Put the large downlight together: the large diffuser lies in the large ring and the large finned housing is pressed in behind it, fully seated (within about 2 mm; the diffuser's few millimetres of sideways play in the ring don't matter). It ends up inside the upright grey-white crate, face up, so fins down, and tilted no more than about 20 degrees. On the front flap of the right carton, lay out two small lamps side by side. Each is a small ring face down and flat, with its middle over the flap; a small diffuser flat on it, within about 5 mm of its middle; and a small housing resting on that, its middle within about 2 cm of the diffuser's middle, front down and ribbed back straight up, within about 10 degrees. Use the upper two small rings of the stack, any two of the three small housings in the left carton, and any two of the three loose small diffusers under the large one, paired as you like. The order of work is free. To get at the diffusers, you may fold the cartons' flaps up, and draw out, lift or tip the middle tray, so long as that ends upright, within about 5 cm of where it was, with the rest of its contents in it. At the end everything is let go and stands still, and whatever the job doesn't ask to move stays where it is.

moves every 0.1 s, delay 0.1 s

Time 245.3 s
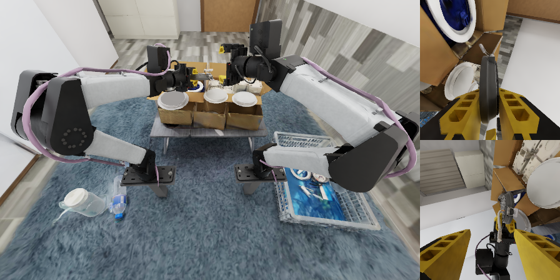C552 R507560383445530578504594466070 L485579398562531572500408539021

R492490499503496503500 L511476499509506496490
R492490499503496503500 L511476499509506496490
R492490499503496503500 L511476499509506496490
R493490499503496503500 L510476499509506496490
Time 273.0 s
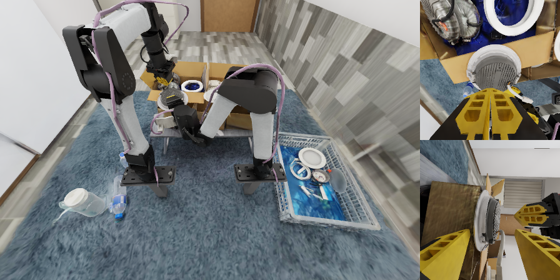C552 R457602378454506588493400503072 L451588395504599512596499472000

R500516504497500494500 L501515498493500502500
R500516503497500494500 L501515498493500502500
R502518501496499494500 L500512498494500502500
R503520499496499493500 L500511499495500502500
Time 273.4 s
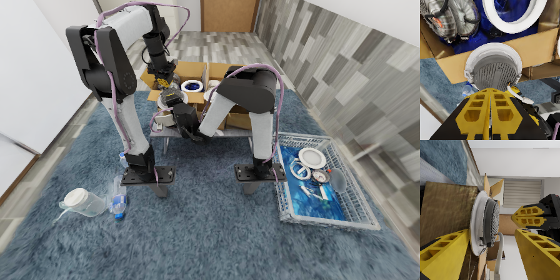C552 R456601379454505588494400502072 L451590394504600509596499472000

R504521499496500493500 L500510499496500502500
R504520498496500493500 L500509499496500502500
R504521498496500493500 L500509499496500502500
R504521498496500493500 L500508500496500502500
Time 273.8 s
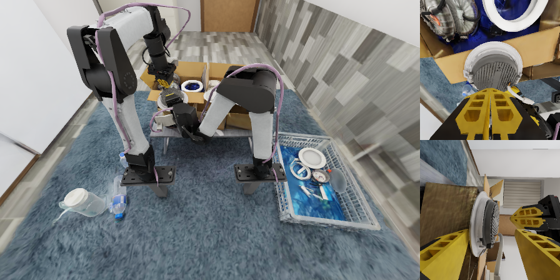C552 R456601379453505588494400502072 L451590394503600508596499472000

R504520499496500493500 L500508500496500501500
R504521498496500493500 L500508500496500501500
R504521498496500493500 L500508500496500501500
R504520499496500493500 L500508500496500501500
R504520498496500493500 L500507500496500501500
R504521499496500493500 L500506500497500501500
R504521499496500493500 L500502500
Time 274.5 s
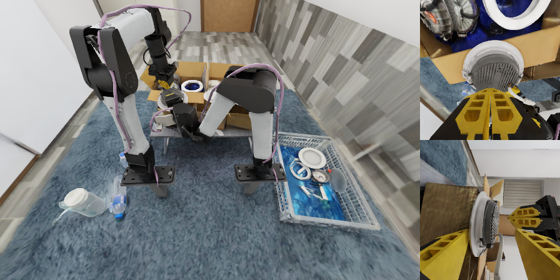C552 R456601379453505588494400502072 L451592394503600505596499472000

R504520499496500493500
R504520499496500493500
R504520498496500493500
R504520499496500493500
R505520499496500493500
R504520499496500493500
R504520499496500493500
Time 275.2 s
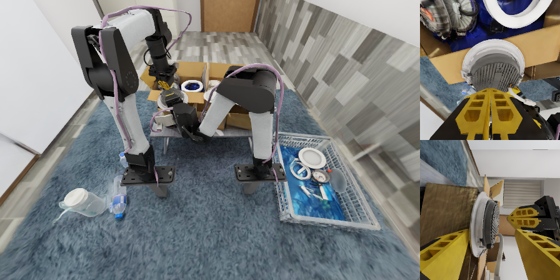C552 R456601379453505588494400502072 L451592394502600504596499472000

R505520499496501493500
R505520499496501493500
R505520499496501493500
R505520499496500493500
R504520498496500493500
R504519498496500494500
R504518499496501494500
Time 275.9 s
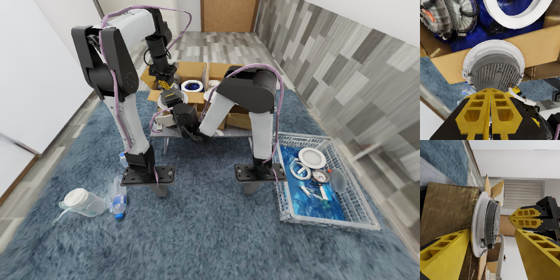C552 R456601379453505588493400502072 L451592394502600505596499472000

R504517499497501494500
R504517498497500495500
R504516498497500495500
R504515498497500495500
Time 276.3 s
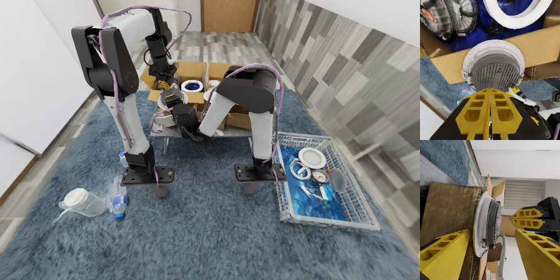C552 R456602379453506588492400503072 L451592394502600505596499472000

R504515498497500496500
R504515498497500496500
R504515498497500496500 L501502501
R504515498497500496500 L501504501
R504514498497500496500 L502507502
R504514498497500496500 L502510502
R504513498497500496500 L502512502
R504511499498501496500 L502514501
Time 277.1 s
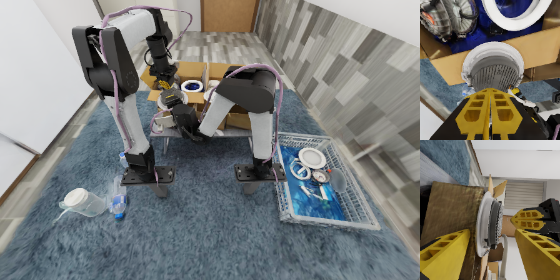C552 R456603379453507588491400503072 L452593395502600505596499472000

R504511499498501497500 L501514501
R504510499498500497500 L501513501
R503509498498500497500 L500514501
R504508498498500497500 L500514502
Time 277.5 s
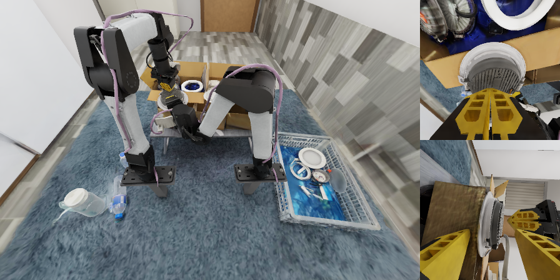C552 R456604379453508588490401504072 L452595395502600505596499472000

R504508498498500498500 L500514501
R504508498 L500514501
R503507498 L500514501
R504507498 L500513501
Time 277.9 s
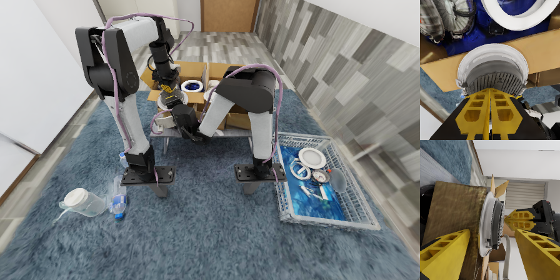C552 R456604379453509588490401504072 L452598395502600505596499472000

R504507498 L500514501
R504507498 L500515500
R504507498 L500516499
R504507498 L499518499
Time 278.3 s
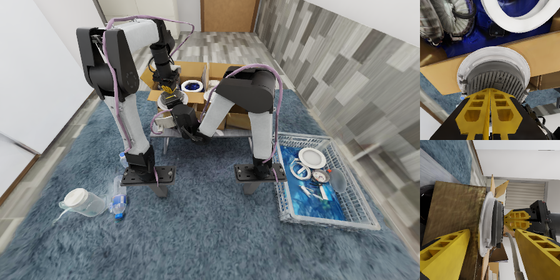C552 R456604379453509588490401504072 L453599396502600506596500472000

R503506499 L499518500
R501504499 L499519499
L499522500
L499524500
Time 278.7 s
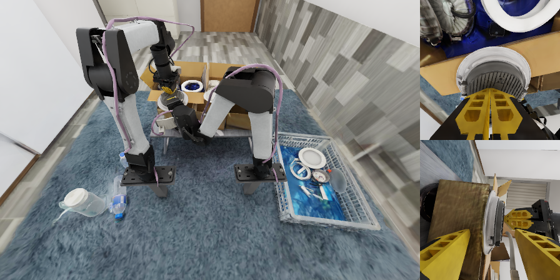C552 R457606379453510588488401505072 L453600396502600507596500472000

L499526500
L499528501497500501500
L499530501496500501500
L499530501496500501500
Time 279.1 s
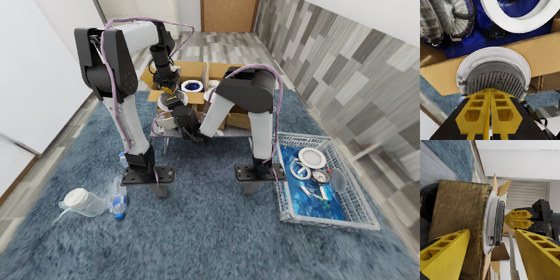C552 R457606379453510588488401506072 L453600396503600509596500472000

L500500500500500500500
hold
hold
hold
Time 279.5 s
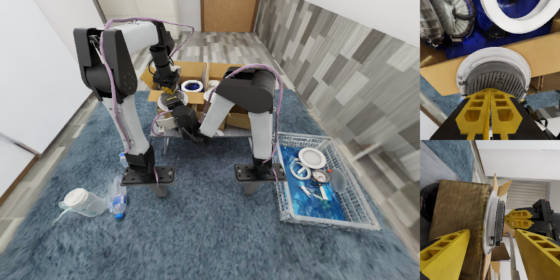C552 R457606379453511588488401506072 L453600396503600509596500472000

hold
L501497503
L502492504
L503486514502500500500
L503483521
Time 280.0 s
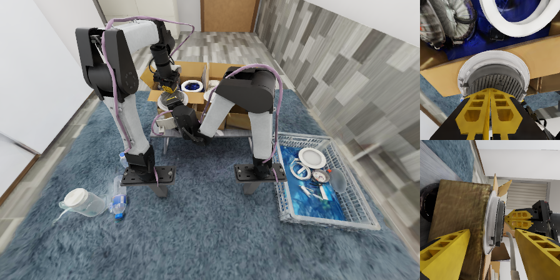C552 R457606379453511588488401506072 L453599398503599510596500472000

L502486531503500500500
L500493536503500500500
L498499522
L497506516
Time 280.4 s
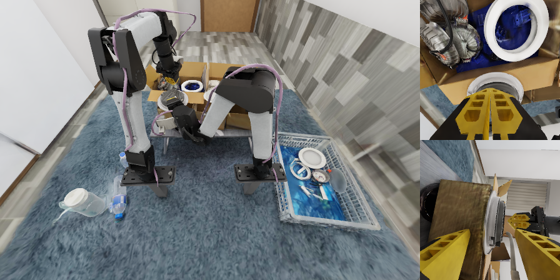C552 R457606379453511588488401506072 L455595410504599515596501472000

L496510513
L496513513
L495516511
L495516506
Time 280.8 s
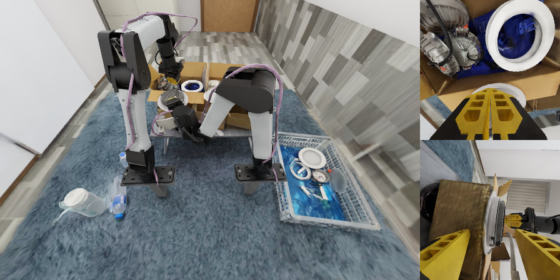C552 R457606379453511588488401506072 L456598414503599514596501472000

L496517502
L496515496
L496508492
L496501488
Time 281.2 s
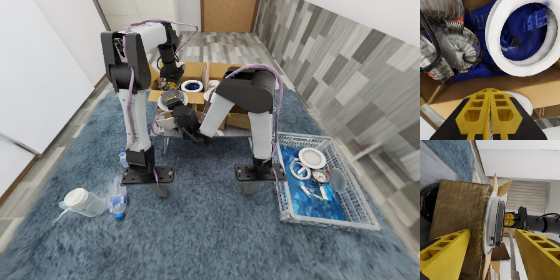C552 R457606379453511588488401506072 L455604414503599512596500472000

L497496483503501499500
L497495480
L498494480
L498495480
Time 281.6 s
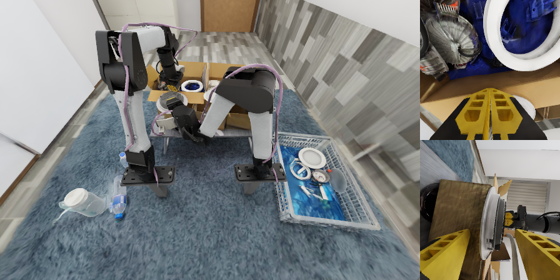C552 R457606379453511588488401506072 L455606410503599513596501472000

L498496480
L498497481
L499498483
L500495489
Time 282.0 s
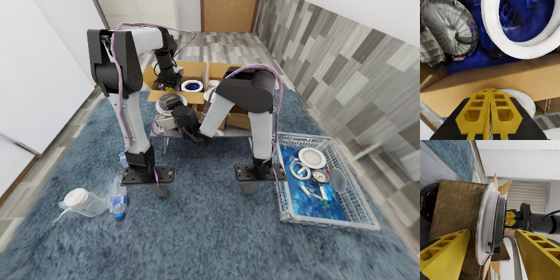C552 R457606379453511588488401506072 L454605405503599514596501472000

L500492494
L500485498
L500478501
L500470502
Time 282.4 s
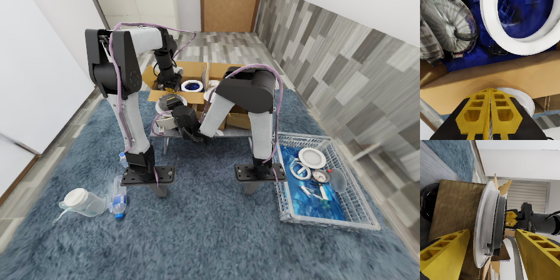C552 R457606379453511588488401506072 L454604405503599514596501472000

L499470501
L498477496
L498483494497500501500
L498489493496500501500
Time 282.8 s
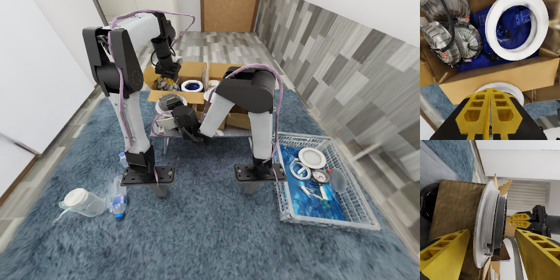C552 R457606379453511588488401506072 L454594407504598518596501472000

L498491494497500501500
L498493495
L498495495
L494496500501500499540
